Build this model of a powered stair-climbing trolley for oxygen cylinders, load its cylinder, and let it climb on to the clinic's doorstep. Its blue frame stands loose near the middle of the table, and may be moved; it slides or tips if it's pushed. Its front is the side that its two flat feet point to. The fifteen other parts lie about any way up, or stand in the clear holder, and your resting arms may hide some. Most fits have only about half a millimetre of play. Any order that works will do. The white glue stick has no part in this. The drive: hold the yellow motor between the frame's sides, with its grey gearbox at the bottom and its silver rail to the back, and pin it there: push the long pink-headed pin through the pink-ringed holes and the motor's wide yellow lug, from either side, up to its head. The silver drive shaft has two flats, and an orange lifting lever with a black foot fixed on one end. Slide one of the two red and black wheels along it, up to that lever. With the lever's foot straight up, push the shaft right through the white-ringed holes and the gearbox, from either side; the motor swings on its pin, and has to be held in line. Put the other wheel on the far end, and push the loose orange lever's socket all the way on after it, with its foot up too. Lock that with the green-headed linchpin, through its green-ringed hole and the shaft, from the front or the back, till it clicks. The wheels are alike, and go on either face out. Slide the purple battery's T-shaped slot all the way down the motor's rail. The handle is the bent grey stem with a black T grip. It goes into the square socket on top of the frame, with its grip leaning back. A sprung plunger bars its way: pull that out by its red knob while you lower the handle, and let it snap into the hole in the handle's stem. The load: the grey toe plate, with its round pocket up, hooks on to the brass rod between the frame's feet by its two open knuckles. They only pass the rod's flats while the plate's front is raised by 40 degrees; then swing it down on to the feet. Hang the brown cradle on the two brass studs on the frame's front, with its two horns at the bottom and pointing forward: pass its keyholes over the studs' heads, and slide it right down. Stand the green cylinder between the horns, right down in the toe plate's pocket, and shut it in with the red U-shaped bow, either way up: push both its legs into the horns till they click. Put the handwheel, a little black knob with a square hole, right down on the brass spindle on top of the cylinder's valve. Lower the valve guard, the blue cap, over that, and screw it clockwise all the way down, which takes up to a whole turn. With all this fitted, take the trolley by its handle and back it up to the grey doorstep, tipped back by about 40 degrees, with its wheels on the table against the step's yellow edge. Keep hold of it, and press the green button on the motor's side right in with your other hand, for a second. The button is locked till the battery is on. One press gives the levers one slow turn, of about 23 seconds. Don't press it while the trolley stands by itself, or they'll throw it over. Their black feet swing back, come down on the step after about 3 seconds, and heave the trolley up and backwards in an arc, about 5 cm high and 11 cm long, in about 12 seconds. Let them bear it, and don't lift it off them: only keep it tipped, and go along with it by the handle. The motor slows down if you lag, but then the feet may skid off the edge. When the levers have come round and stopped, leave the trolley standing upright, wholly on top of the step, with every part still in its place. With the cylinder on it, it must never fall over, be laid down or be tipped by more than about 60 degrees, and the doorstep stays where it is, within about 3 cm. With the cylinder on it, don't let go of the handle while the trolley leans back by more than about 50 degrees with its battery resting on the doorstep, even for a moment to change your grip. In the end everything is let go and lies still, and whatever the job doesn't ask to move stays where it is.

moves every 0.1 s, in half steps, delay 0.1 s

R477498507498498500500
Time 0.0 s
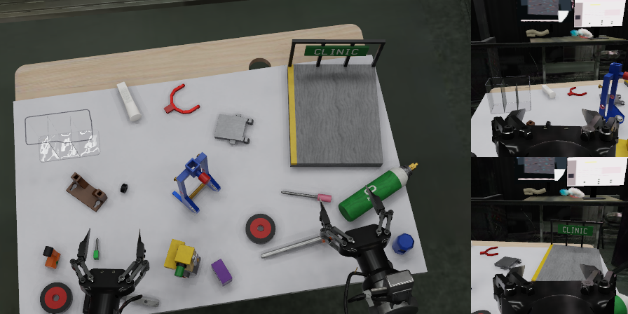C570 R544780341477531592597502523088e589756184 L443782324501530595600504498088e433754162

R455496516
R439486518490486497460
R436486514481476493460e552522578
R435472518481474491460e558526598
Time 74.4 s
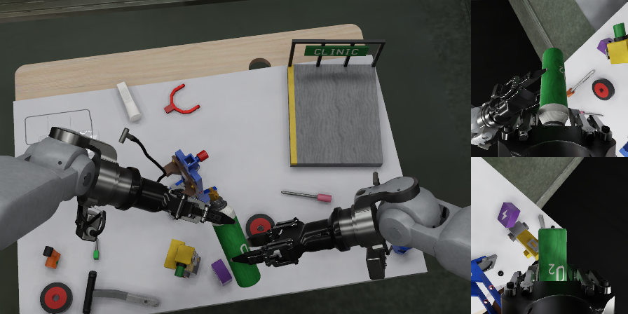C570 R495776309408538492476430433044e633708272 L493765323583555488455578544044e406653281

R498500500500500500514
R498500500500500500514
R500500500502500500512
L501498504
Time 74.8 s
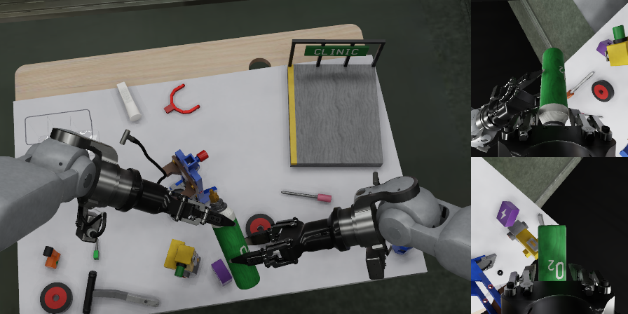C570 R494776310408538493477430432056e633708272 L493765323582555488455577544044e406653281

R502504498 L501498504
R502506500 L501498504
R502506500 L501498504
R520498503 L501496504
R540490503 L502496502
R547484508
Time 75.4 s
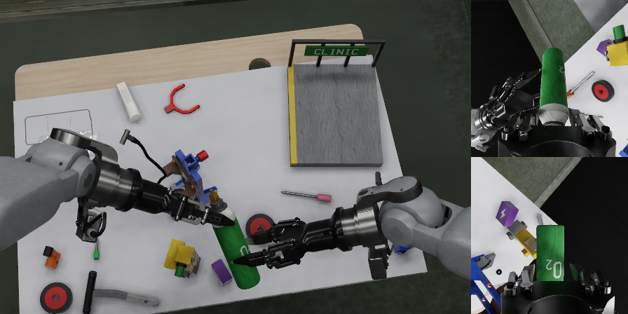C570 R498774310408537493477430432056e634706270 L493766323583555488455578544044e406653281

R546484506
R526492505487510504500 L482484516509506507490
R505502507475518509500 L462468529518510515490
R499514504470520510500 L450460544526512518490
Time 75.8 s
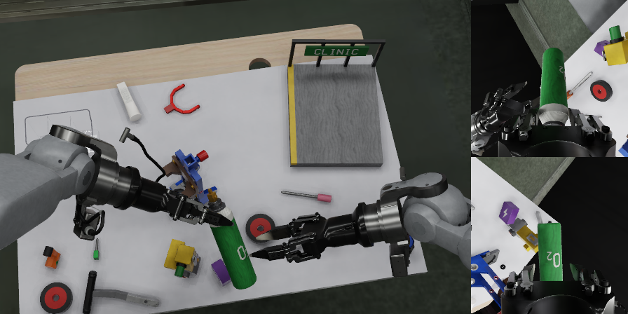C570 R503770311406533495476424440056e637703265 L490763325579560488453573550044e407650279

R501518504471522508500 L446462541528512520490
R499518504469522508469 L447470537530510520490
R497514504468522510469 L449474536530508520490
R497516504470522510478 L452484526530508520490
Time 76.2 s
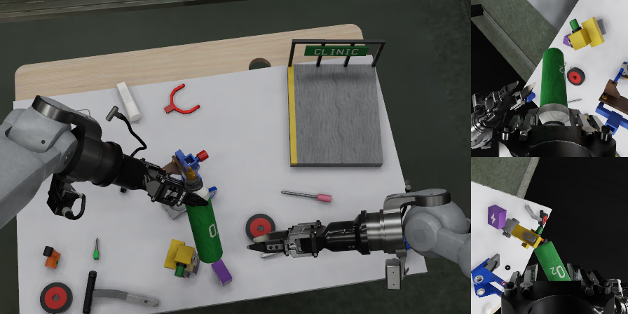C570 R502771313403525505475411462031e637705264 L479757332569572495449554567044e407641273

R497520504470520510494 L452488524530506518490
R496518503470520510500 L455496518530504514490e474484456
R493520505470520510500 L455504516532504514490e468492455
R494520503468520510500 L462514511533502510490
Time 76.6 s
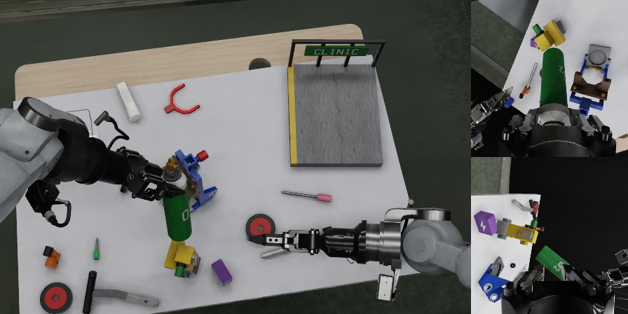C570 R500773315403518516480403486026e637707264 L470756337560580510446530579044e404637265

R492520503468520510500 L469520508533500506490
R492518503470520510500e497524492 L471534502532498502490
R490518503470520512500e497526494 L475540503533498498490
R489516507470522512500 L482554502529496494490
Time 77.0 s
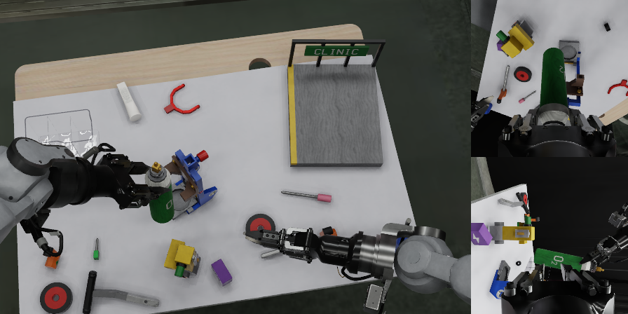C570 R499775317405514528488401510026e636711263 L464761341557576531446507584044e397640260

R489516507470520512500 L486568500525496491490
R490518501472516510500 L492576501513498496490
R490518501477514507500 L497578506
R490516501479512507500 L500570516
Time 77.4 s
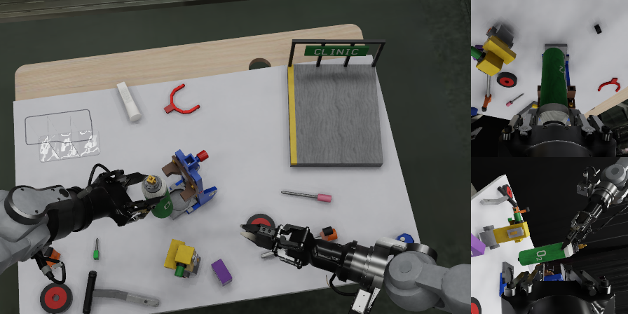C570 R497777321409513539499404529026e635715264 L462775341559570540444500583044e392649263

R488516502477516509500 L498540512
R489518507472520510500 L497514504
R485518504470518512500 L499498506
R485518506470518512500 L499498506
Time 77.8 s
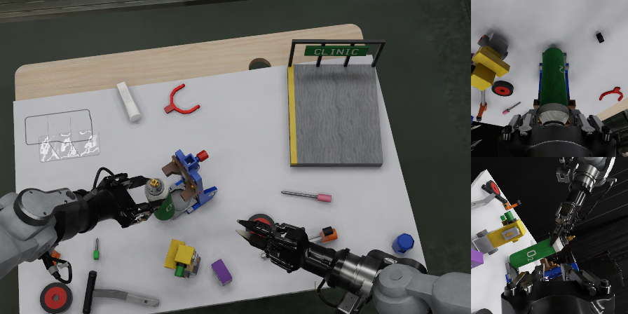C570 R495780323414514549512412547026e633719264 L462781343559570540444500583044e393654268

R485516510470520512500
R483516510470520512500
R483514510472520512500
R483514510472520512500e485538494
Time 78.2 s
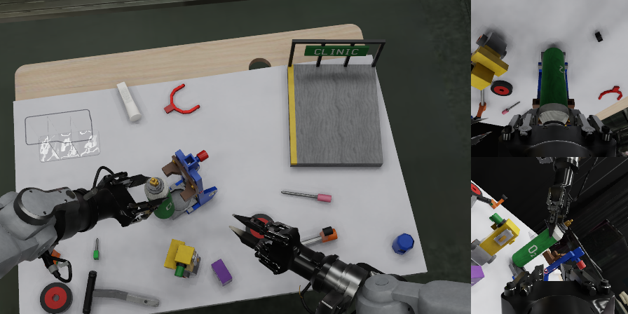C570 R492782327421518559528426561026e630725265 L462780343559570540444500583044e393654268

R483516510470520514500e483540494
R483518510470520514500
R482516512472520512500
R482516514472520512500
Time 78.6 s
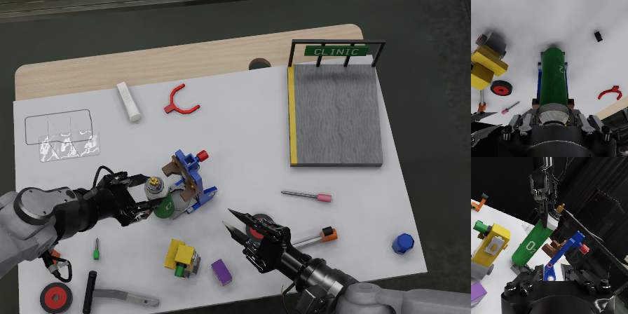C570 R490786331429525566545443569026e627732265 L462780343559570540444499583044e393654268

R482514514472520512500
R482516514472522512500
R480514513472522514500
R480516513470520514500
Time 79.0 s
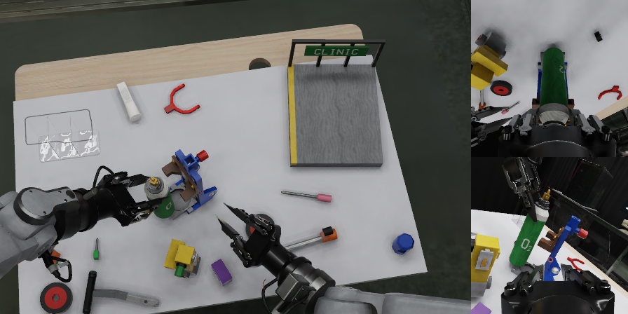C570 R487789335438533571561463570026e621739265 L462780343559570540444499583044e393654268

R482516516470520512500
R482514516472520512500
R480512513474518513500e465544489
R486512514479516509500e469538488
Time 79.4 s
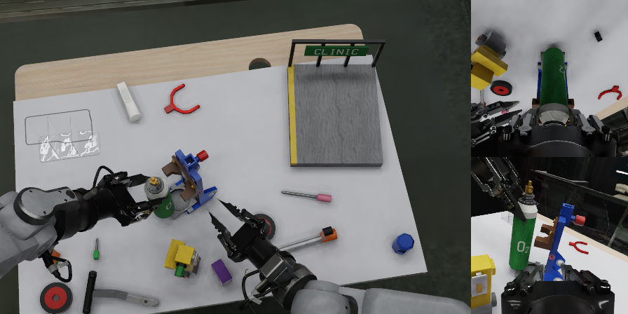C570 R483792338445543571573484566026e615747265 L462780343559570540444499583044e393654268

R490512513483514508500
R495508505491508505500
R496508503492506503500
R493512507487508504500
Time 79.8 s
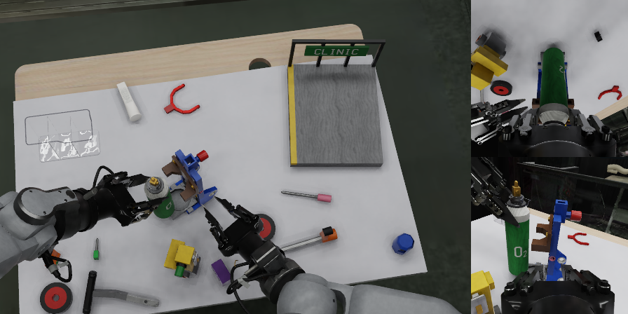C570 R482794340449548571579493562026e610752264 L462780343559570540444499583044e393654268

R489510511487510506500
R493512509485510506500
R496510503490506503500
R497504504
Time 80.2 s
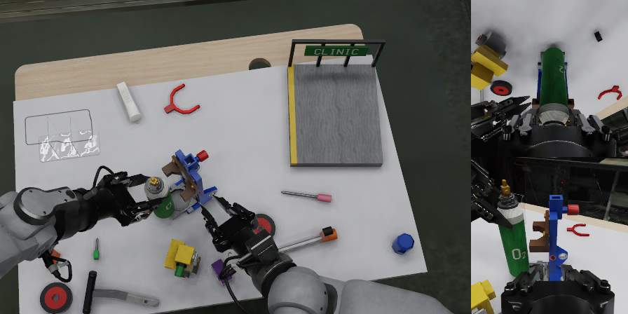C570 R481795342451552570582501557026e607755264 L462780343559570540444499583044e393654268

R498504500
hold
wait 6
R493508507
R488514513
